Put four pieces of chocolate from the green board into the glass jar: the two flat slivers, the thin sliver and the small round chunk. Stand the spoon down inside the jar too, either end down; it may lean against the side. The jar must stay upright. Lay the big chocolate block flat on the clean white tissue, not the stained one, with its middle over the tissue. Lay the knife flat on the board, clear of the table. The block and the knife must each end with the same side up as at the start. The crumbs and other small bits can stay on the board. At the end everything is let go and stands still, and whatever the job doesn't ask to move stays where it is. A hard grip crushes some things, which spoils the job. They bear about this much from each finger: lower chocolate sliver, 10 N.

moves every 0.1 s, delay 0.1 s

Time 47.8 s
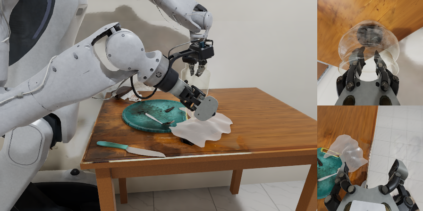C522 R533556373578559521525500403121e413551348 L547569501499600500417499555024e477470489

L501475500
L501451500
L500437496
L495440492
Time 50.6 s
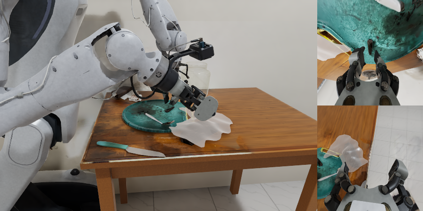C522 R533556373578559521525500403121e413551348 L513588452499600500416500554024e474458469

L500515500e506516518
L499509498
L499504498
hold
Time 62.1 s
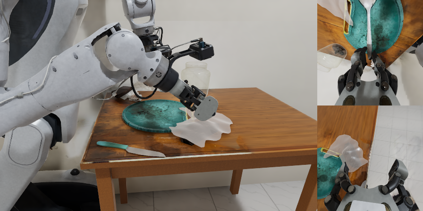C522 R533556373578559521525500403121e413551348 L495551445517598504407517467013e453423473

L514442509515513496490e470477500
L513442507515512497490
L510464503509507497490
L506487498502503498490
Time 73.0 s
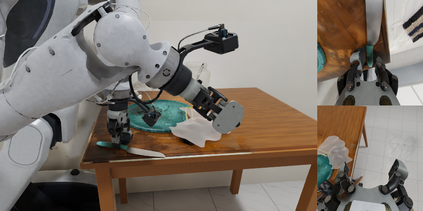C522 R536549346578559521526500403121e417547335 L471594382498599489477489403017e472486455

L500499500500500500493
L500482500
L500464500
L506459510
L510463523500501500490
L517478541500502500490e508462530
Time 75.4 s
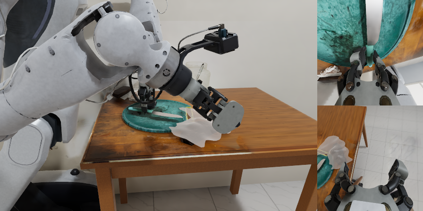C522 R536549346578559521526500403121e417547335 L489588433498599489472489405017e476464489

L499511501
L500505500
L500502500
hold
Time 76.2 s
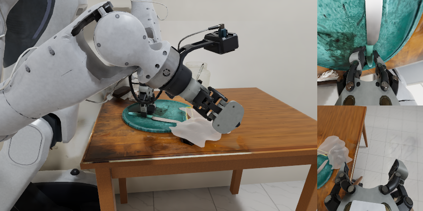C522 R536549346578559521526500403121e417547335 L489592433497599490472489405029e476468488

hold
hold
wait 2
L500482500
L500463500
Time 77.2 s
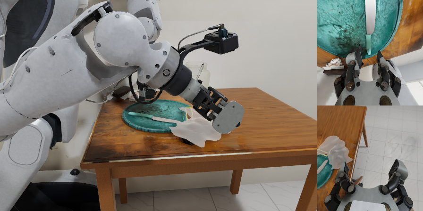C522 R536549346578559521526500403121e417547335 L488574433497599490472489405039e473455492

L502471499
L502490499
hold
hold
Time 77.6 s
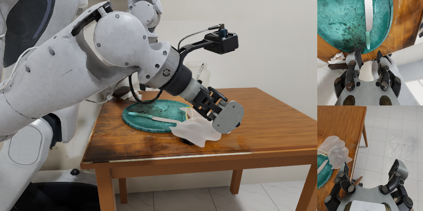C522 R536549346578559521526500403121e417547335 L489565433498599489472489405039e470447494

hold
hold
hold
hold
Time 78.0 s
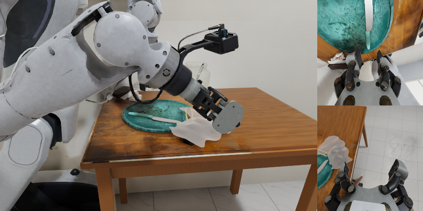C522 R536549346578559521526500403121e417547335 L489565433497599489472489405039e470447494

hold
hold
hold
hold
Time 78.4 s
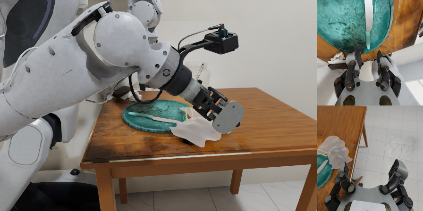C522 R536549346578559521526500403121e417547335 L489565433497599489472489405039e470447494

hold
hold
hold
hold
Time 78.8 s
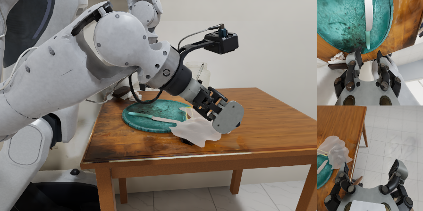C522 R536549346578559521525500403121e417547335 L489565433497599490472489405039e470447494

done
